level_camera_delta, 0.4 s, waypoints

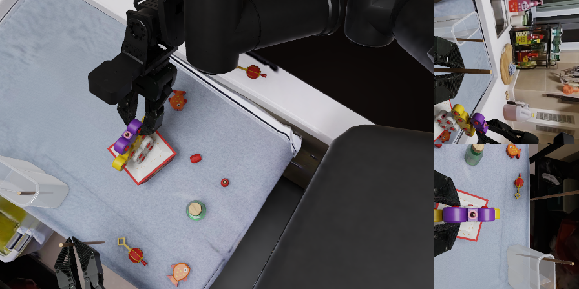R -154 711 199, -28 86 -42, -84 -1 55, 22. L -244 667 -20, -36 18 92, 93 1 37, 5. Camera 926, 0 97 22, 100 0 0

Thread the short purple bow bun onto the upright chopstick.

R500509500500500501478 L500500500500500500495
